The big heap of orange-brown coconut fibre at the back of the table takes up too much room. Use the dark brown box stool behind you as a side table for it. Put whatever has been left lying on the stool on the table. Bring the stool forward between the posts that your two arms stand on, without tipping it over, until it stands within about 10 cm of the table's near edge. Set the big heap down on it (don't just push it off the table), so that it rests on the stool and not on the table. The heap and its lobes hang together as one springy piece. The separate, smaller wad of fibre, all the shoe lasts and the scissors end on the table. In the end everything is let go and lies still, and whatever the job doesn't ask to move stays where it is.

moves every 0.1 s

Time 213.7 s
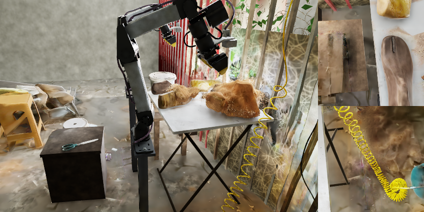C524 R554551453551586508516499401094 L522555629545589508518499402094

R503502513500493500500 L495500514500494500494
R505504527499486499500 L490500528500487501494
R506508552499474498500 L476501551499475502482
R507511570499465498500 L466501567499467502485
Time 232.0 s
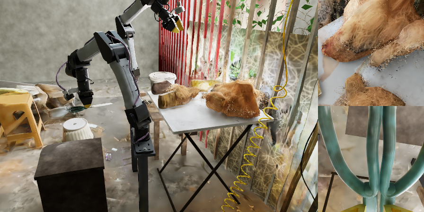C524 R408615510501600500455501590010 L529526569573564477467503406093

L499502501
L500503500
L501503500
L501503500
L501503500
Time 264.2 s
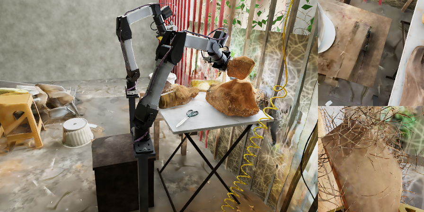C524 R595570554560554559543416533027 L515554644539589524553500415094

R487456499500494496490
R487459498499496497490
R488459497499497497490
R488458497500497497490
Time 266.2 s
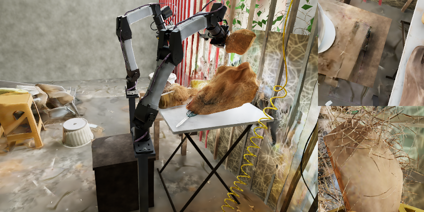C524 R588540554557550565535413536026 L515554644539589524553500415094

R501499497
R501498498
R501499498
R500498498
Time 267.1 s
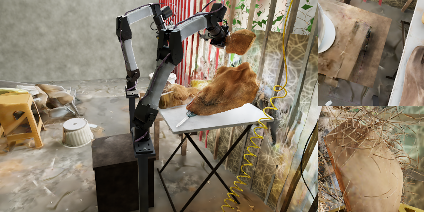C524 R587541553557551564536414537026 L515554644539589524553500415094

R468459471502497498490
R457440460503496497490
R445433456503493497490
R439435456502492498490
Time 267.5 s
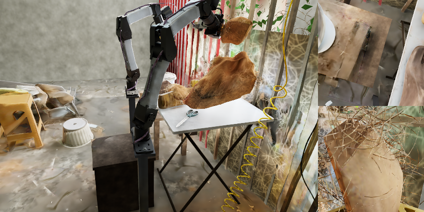C524 R575523543557546568530411535026 L515554644539589524553500415094

R428450472501487499490
R417467487499482502490
R406488503497476504490
R399496515497471504490
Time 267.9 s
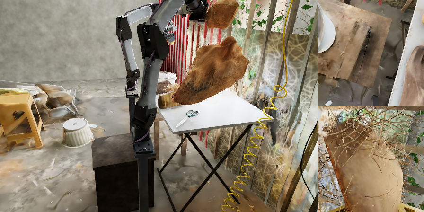C524 R550508539546543578521410537026 L515554644539589524553500415094

R398500512497470503490
R400499506498470502490
R403498495498470502490
R404497488498469502490
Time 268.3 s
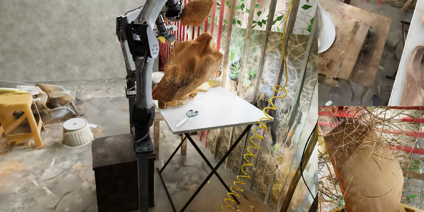C524 R517506541519543588508410543026 L515554644539589524553500415094

R405501484498468502490
R405506484498467502490
R407513488497468502490
R410513493497470501490
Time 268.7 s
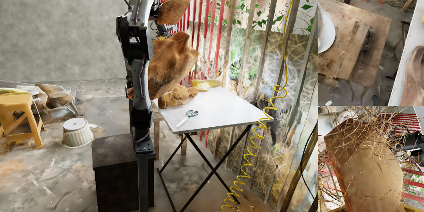C524 R484506535487544589493410543026 L515554644539589524553500415094

R413515496497471501490
R417515497499473501490
R422515490500475501490
R423511483501476501490
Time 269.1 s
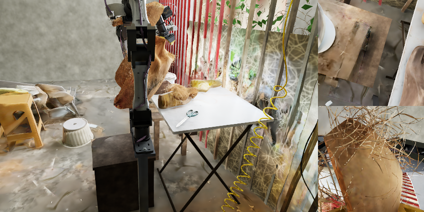C524 R455513531458548577477412542026 L515554644539589524553500415094

R430516476503478502490
R435524473503480503490
R453547479502486503490
R465557488503491503490
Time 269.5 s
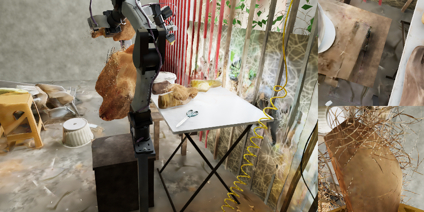C524 R434528519440550563466413537026 L515554644539589524553500415094

R481566500504497504490
R489566508506500505490
R492564511507501506490
R493561512508501506490
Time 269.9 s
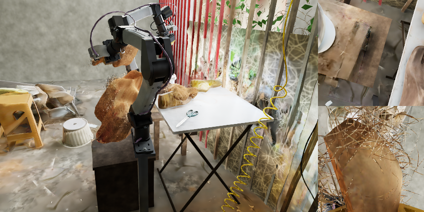C524 R433558517441553561464415538026 L515554644539589524553500415094

R492559512508500507490
R492560511508500507490
R493559512508500507490
R494556513507501507490
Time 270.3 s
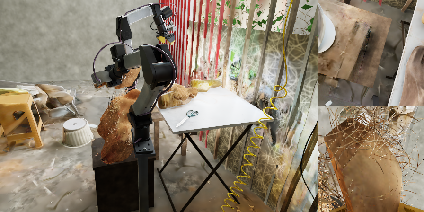C524 R433586517441553561464415538026 L515554644539589524553500415094

R494551517507502507490
R494550520507502506490
R496544521506503506490
R497535521507503506490
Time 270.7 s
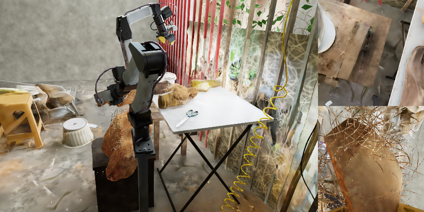C524 R433610519443555560463417541026 L515554644539589524553500415094

R496524520508502507490
R495519518508502507490
R495518515507502506490
R496518513505501505490
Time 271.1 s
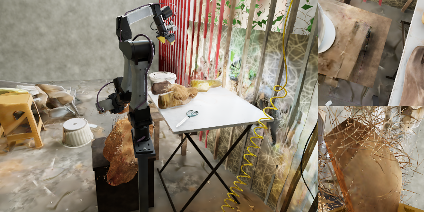C524 R433621523443553563465415539026 L515554644539589524553500415094

R498515509503501504490
R499512506502501504490
R499505502501501504490
R500504500
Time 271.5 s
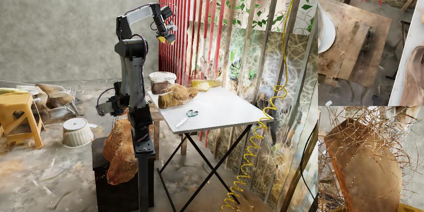C524 R432623525442549566467413536025 L515554644539589524553500415094

R501504498
R501507497497500501490
R502509496496501500490
R502510495495500500490
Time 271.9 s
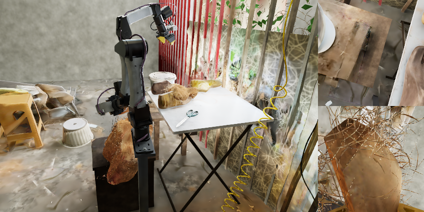C524 R432622526442547566468412534025 L515554644539589524553500415094

R502510495495501500490
R502509496496500500490
R501506497497500500490
R500503499
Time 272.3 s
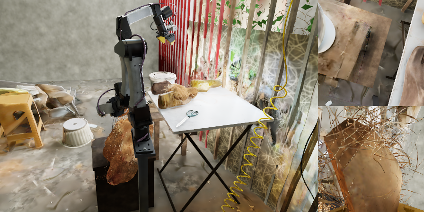C524 R433624525443549565468413538025 L515554644539589524553500415094

hold
hold
hold
hold
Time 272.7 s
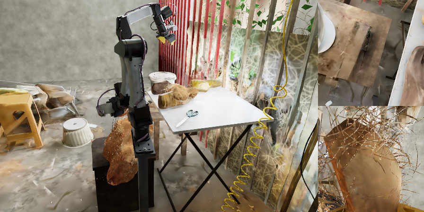C524 R433624525442549565468413538025 L515554644539589524553500415094

hold
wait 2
L506500487500506500500
L512499474500512500500
L519498447499524499500
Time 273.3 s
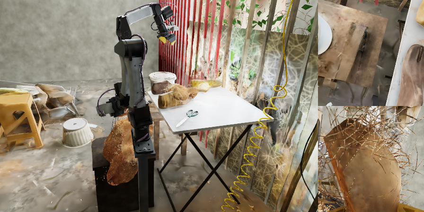C524 R432624525442549565468413538025 L516554641540589523550500413094

L522497428499533499500
L516496413498540499500
L508498407497543500500
L495499406496544501500
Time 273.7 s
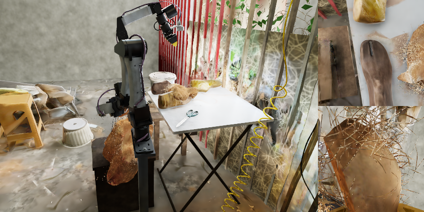C524 R432624525442549565468413538025 L524552612549587501506498400094

L485499406496544502500
L473499410497544503500
L464500413497544504500
L454499420497544504500
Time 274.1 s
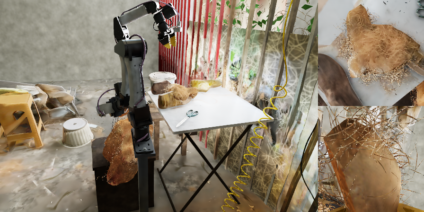C524 R432624525442549565468413538025 L518551582543587476458496409094

L446499425497544504500
L437498434498545504500
L432498440498545504500
L428498451499543504500
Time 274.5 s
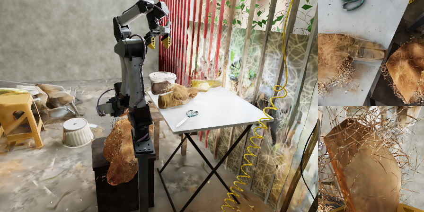C524 R432624525442549565468413538025 L499549559526586457421493439094

L426499459499542505500
L431499471500538505500
L437500480500534505500
L447500489500527504500
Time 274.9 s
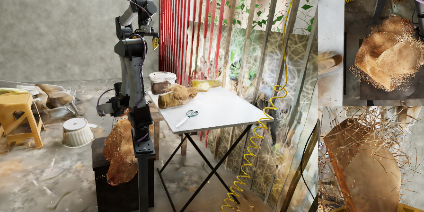C524 R432624525442549565468413538025 L479548548505586449404491475094

L455501494501523504500
L467501498501517503500
L475502500502512503500
L484503502502508503500
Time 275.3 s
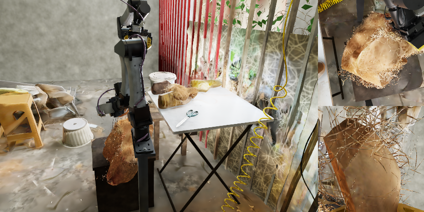C524 R432624525442549565468413538025 L471548546496586449401490490094

L488502503502505503500
L492502503502504503500
L492502503501504502500
L492502502501504502500
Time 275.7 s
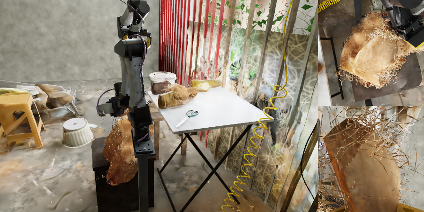C524 R432624525442549565468413538025 L470548546495586449401490492094

L492503502502503503500
L493503502502503502500
L495503502502502502500
L498502501
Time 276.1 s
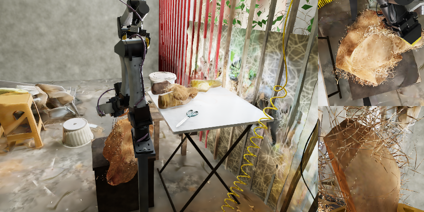C524 R432624525442549565468413538025 L468548546493586450401488494094

hold
hold
hold
L501501499
L501501499
L501501499
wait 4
R500493499498500500490
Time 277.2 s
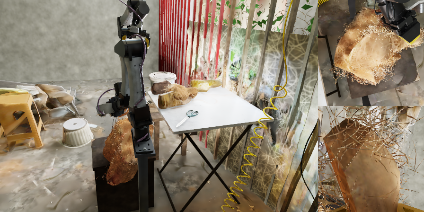C524 R432625525442550564468413538025 L468548547492587451401488495094

R500486498496499499490
R499474497495499499490
R498468495493498499490
R498474491490497497490
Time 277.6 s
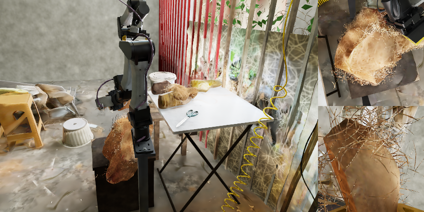C524 R432614526442550564469413538025 L468548547492587451401488495094

R500482488487497496490
R500489488486497496490
R501492488487497496490
R501495490488498497490
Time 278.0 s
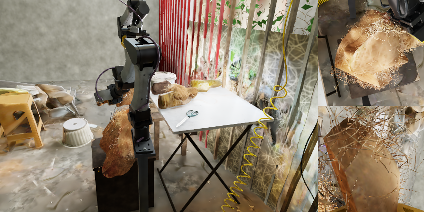C524 R432610524442558557464419547024 L468548547492587451401488495094

R501495492490498497490
R500495494491498498490
R499494496493497499490
R498493497493497500490
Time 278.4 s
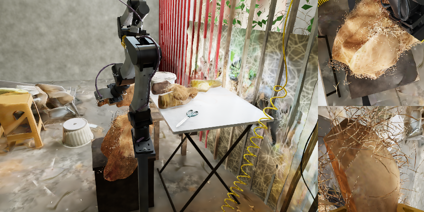C524 R432610523444566551462425555024 L468548547492587451401488495094

R498494497494497500490
R497494497496497500490
R497496497497497500490
R497497497
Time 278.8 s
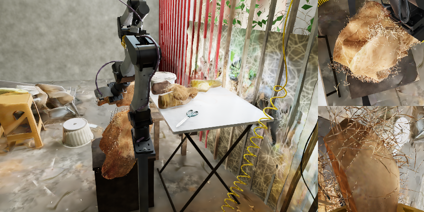C524 R432610523444568547461428558024 L468548547492587451401488495094

R497496499
R497495500
R497495501
R498496501
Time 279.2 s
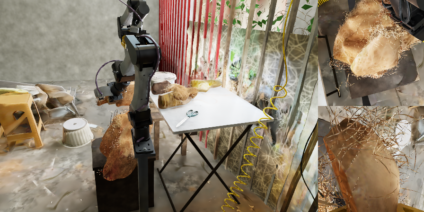C524 R432609522443569546460429558024 L468548547492587451401488495094

R499498500
hold
hold
hold
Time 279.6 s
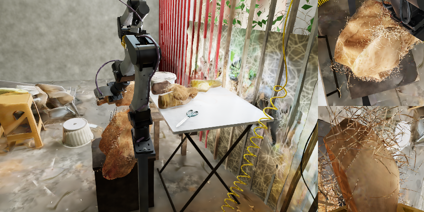C524 R432609522443568545460429557024 L468548546492586450401488495094

hold
hold
hold
hold
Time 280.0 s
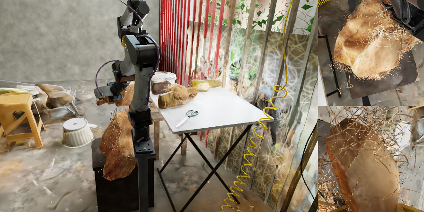C524 R432609522443568545460429557024 L468548546492586450401488495094

hold
hold
hold
hold
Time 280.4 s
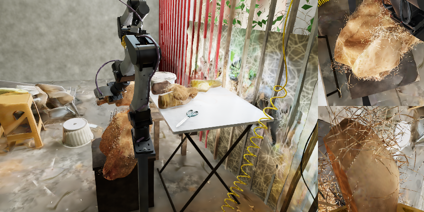C524 R432609522443568545460429557024 L468548546492586450401488495094

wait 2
R500499504501502500490
R500499507500504500490
R500499515500510501490
R500499523500515501490
R501501533500521501490
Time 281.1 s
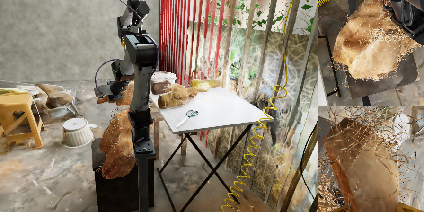C524 R432609526446568549465429561024 L468548546492587450401488495094

R501501538499525501490
R503500543500529502490
R506499547500532502490
R510499548500536502490
